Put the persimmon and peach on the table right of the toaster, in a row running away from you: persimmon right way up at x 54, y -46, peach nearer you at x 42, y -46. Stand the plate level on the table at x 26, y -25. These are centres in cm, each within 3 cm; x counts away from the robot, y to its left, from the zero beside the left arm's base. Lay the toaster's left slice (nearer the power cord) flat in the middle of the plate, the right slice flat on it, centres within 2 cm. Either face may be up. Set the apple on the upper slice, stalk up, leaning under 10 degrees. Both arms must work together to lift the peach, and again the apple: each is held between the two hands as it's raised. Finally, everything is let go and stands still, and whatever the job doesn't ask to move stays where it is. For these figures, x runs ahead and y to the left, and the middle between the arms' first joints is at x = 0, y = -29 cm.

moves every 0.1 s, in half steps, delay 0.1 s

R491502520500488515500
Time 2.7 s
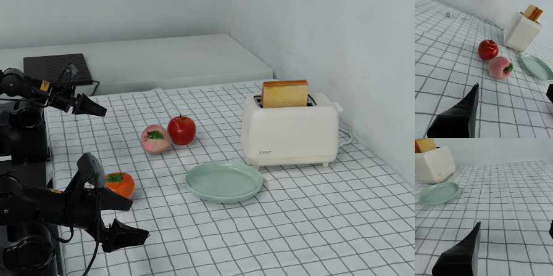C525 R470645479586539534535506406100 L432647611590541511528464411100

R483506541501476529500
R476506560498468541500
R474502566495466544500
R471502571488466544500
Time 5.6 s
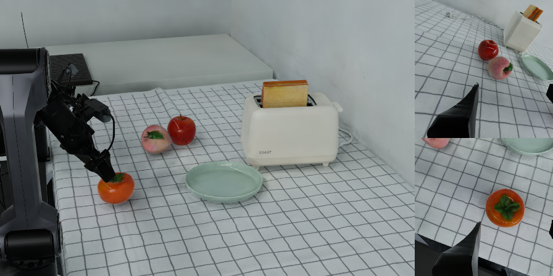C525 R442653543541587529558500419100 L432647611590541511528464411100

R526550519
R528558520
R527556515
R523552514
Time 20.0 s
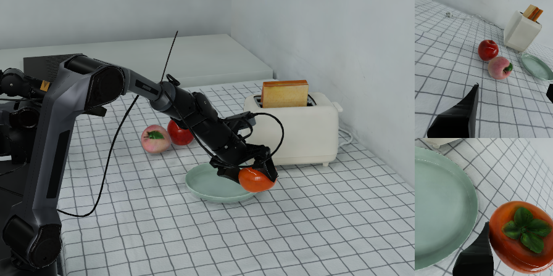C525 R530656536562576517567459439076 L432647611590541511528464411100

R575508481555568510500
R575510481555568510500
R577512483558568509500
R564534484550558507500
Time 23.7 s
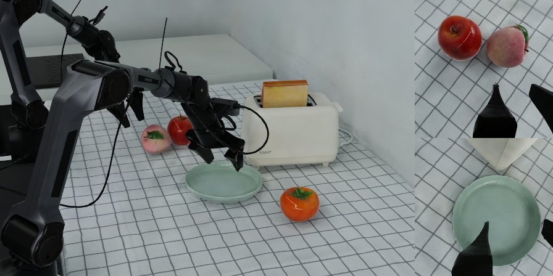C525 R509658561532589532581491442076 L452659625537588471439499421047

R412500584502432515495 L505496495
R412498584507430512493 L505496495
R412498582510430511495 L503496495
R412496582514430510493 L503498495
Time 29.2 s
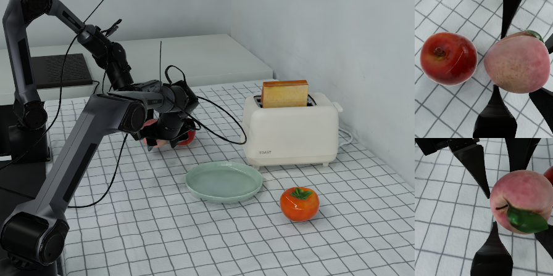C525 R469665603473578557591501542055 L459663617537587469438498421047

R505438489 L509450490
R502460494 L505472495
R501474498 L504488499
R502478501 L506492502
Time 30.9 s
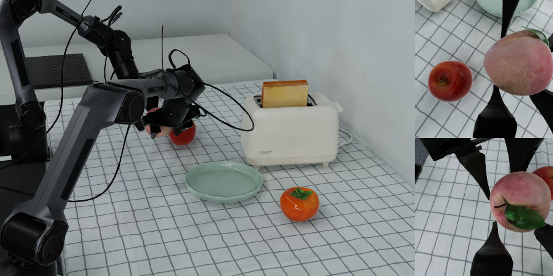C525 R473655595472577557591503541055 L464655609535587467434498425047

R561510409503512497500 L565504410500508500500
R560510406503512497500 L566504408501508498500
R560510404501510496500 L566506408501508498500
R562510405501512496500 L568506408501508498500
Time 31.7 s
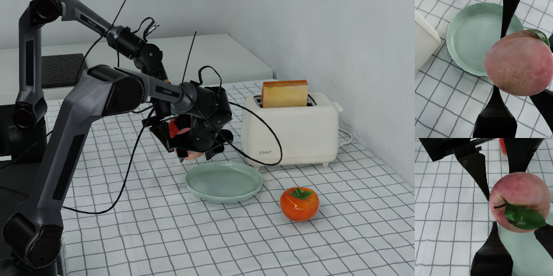C525 R493656563481577561596502528055 L486656578531587462426497433047

R558510397500512500500 L563506401501510498500
R556510397500510500500 L561506400501510498500
R554510396499510502500 L559506400500512500500
R554510396499510502500 L557506399502512501500
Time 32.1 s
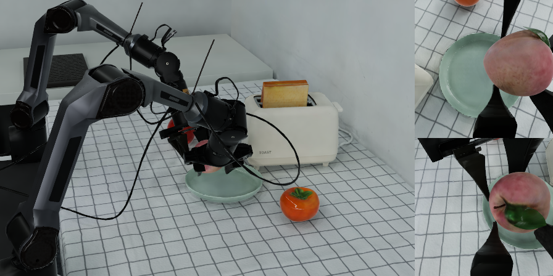C525 R503656546486577562598500522055 L497657562529587461422498438047

R552510396499510504500 L557506401502512501500
R550510395499510504500 L556504399502512501500
R551512393497512503500 L556506399500512500500
R551512393497510503500 L556508399500512500500
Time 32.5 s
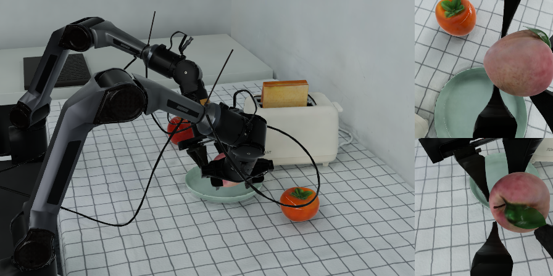C525 R513656530491576564599500515055 L508657545527587459418498443047

R543530408497508503500 L548524411500510500500
R535548422499506504500 L538542425502508501500
R519566451 L520558454
R509574473 L509566475
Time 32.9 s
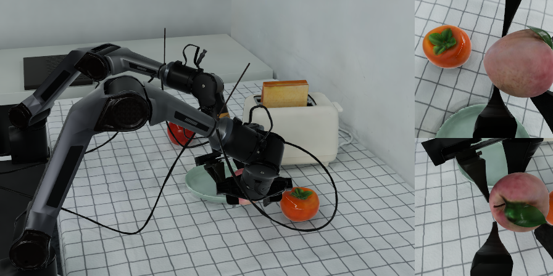C525 R521659516494577564600499510055 L517661532524587458415498447047

R502568486 L503558488
R503560488 L504548491
R501544488 L504530491
R499530487 L503518490
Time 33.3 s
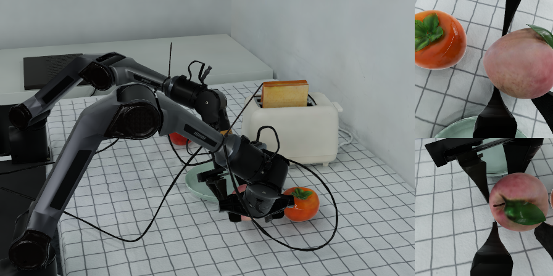C525 R521667515493576564599500511055 L517669531523588459415497447047

R499522487 L500510492
R499520487 L500508492
R497520487 L500508492
R497520487 L500506492
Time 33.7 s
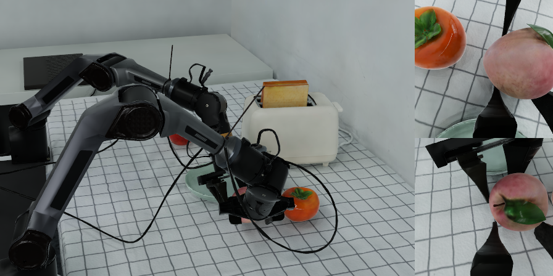C525 R521668515493576564599500511055 L517670531523588459415497447047

R499518489 L500504492
R500512492 L502502494
R499508496
R501504498
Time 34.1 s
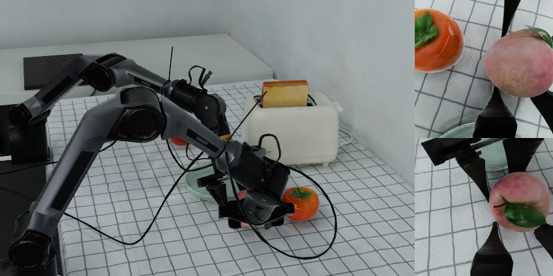C525 R521670514493576564600501510055 L517671530524588458415498448047

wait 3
R501500496 L498500506
R502500492 L495500511
R503500490498500499508 L494502515500500500508
R504500486498500499508 L493500519499500502508
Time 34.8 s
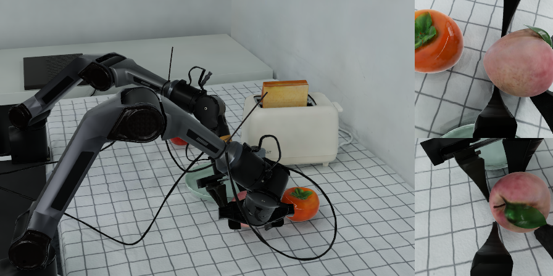C525 R521670514493576564600501509057 L517671530524587458415498448049

R506492470498500499510 L488486536499498502511
R508484453498500499506 L485470556502498501507
R508456438 L483438572502494499500
R507426434 L485414581503492497500
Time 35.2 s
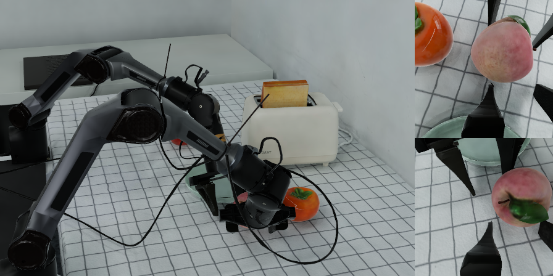C525 R521670510493577564600502509067 L512670532522587457414497450061

R477412463480496499496 L489400596505476495500
R448414493463496501500 L488400609510462494500
R422436529447496498490 L491406622510444492500
R405458554439496494492 L501410631510434486500
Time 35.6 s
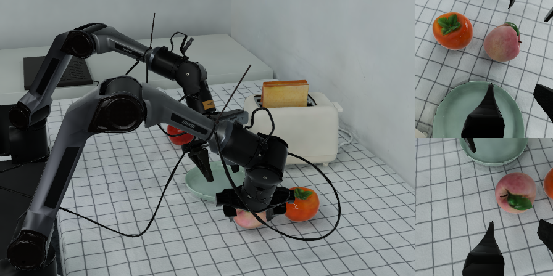C525 R518658506492584554599502510062 L509653543530587461420501440061

R405476570440496484489 L513416634507430481500
R416484575445498473492 L519418633504430478500
R431490583454498461488 L526424631498430475500
R440494588462498455491 L532426630495432472500
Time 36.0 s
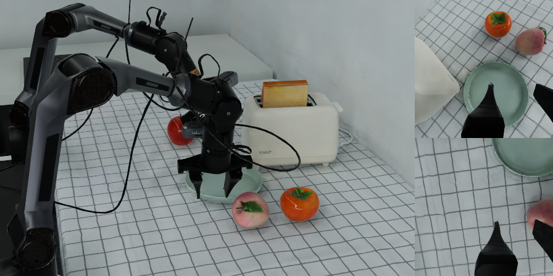C525 R500654519496597524599500517048 L509639560550584477446510417061

R450500596473498452488 L541432629492434469500
R457502602485496448492 L545434630488434466500
R465508609495498449490 L553438628484436465500
R472518615501498451493 L562442628481440462500
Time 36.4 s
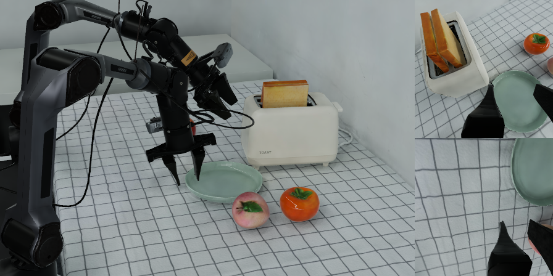C525 R488656536519598508595480523033 L514629576568573493479510403061

R481522611507498456491 L565448623481446464505
R488518609515498460493 L567456615480452466505
R501502577515500473500 L547474583489468479500
R509490544512502485500 L528484553495480486500
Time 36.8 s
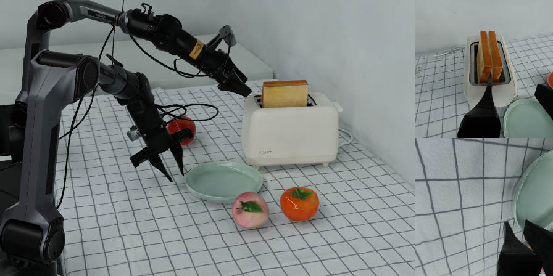C525 R482662552539592508588460526023 L523622591580559507508500400065

R512484524508500492500 L512490534502490494500
R515482514508500494500 L507490527501494496500
R515484512506500493500 L506492524503494497500
R513486512506500493500 L506492524503494497500
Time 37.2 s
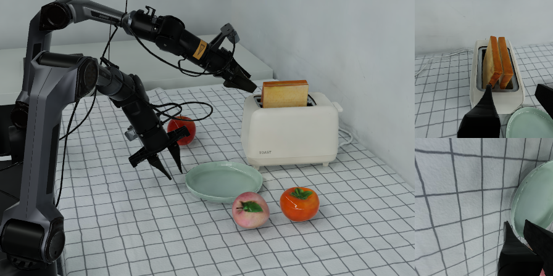C525 R482663555542590510587457525022 L525621594582557509512498401065

R512486509505500495500 L505494520
R507492506 L504496516
R503494503 L502498509
R502496501 L501500504
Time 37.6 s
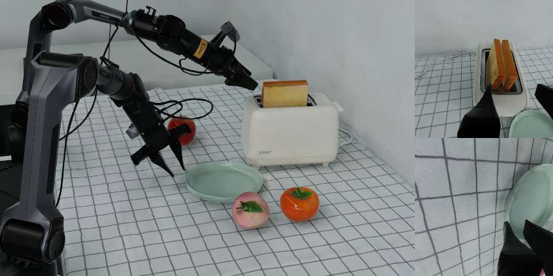C525 R483661556544589512586454524022 L526621596582555511514499401065

hold
hold
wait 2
R510516503
R517534505
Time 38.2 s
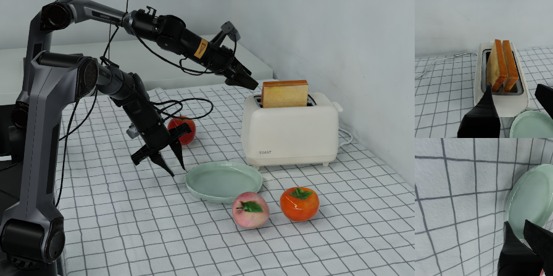C525 R483661556544589512585454524022 L526620596583555511514499401065

R523546506
R522552504
R520550501
R518548503
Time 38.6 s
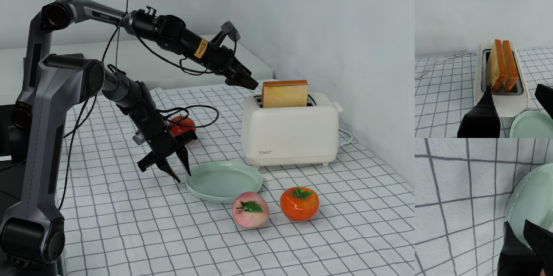C525 R487667557545588513585453523022 L526620596583555511514499401065

R510534501
R504522499
R501512498498500499494
R499508498498500501494
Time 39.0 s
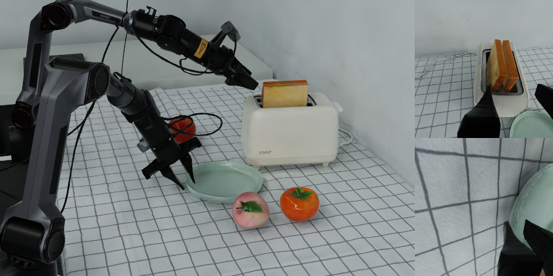C525 R489671558545588513585453523021 L526620596583555511514499401065

R499510496498500501489
R499510496498500501490
R499508498498500501493
R499506498498500501495
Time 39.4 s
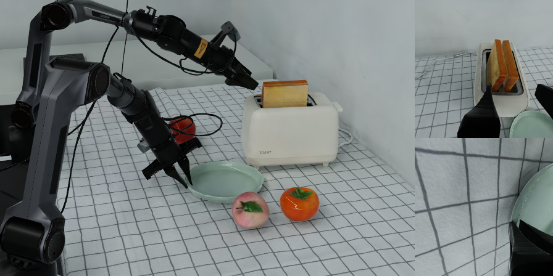C525 R489671558545588513585453524006 L526620596583555511514499401065

R499504498
R499504498
R496504499
R496504499
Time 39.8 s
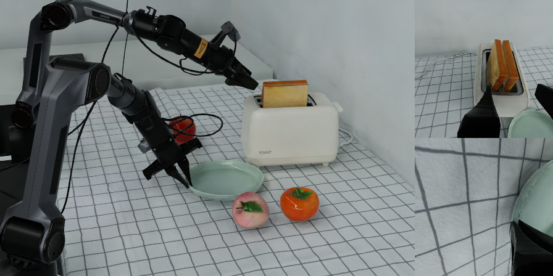C525 R489671558545588513585453523003 L526620596583555511514499401065

R487492493500500500504
R477480486
R469470477
R465458476
R477462486
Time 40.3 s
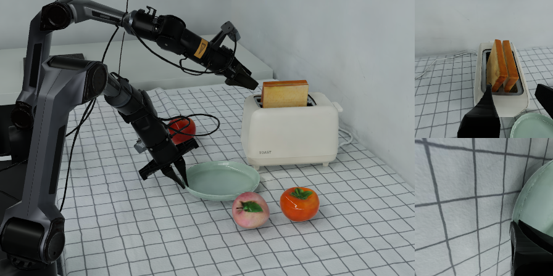C525 R486670556544589512586454524003 L526620596583555511514499401065

R487472493
R495482495
R495486495
R497486495
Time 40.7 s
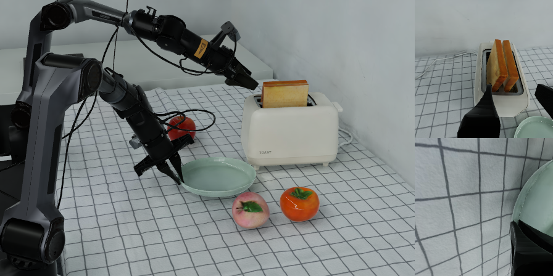C525 R485667555544589512586454524003 L526621596583555511514499401065

R497486497
R497488497
R499492498
hold
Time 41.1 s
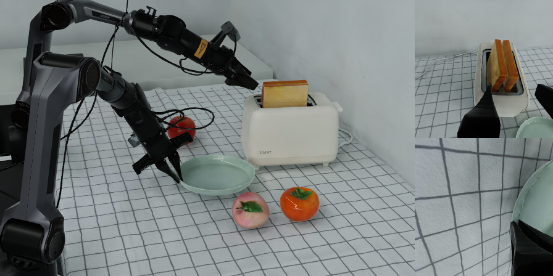C525 R484666555544589513586454523003 L526621596582555511514499401065

hold
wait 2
R469500500
R438500500
R401500499
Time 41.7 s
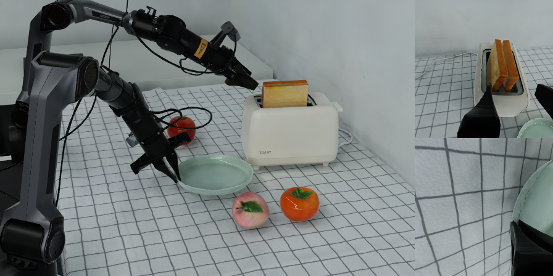C525 R481666554545589513586454523003 L526621596582555511514499401065

R382500500
R374500498499502502500
R373500496
R392512494
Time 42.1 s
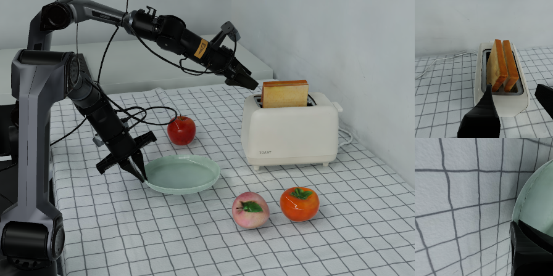C525 R461665555544589513585454524003 L526621596582555511514499401065

R408526495
R448536495
R479542494
R497534497
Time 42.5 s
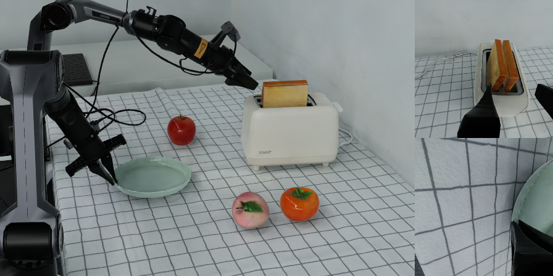C525 R447668554544589513586454523003 L526621596582555511514499401065

R502522501
R501514502
R501510502
R501510502
